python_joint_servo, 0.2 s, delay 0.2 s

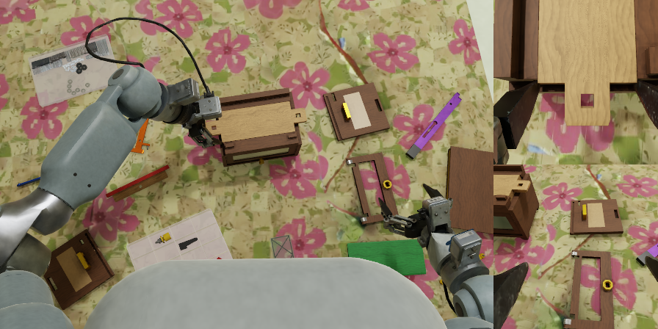R joints -122 49 41 113 32 -1 -6, 289 -329 224, 77 22 -60, 27 -96 0, 101. L joints 34 -62 15 -71 11 23 60, 475 67 129, 6 -48 -87, -99 -14 1, 80. Camera 97 6 1200, 26 0 -97, -2 -100 0
right.servo_j([-2.126, 0.855, 0.724, 1.980, 0.562, -0.020, -0.105])
right.gripper.move(0.101)
left.servo_j([0.596, -1.075, 0.257, -1.246, 0.188, 0.400, 1.053])
left.gripper.move(0.080)

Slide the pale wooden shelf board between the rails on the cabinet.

left.servo_j([0.594, -1.074, 0.260, -1.248, 0.192, 0.404, 1.052])
left.gripper.move(0.095)
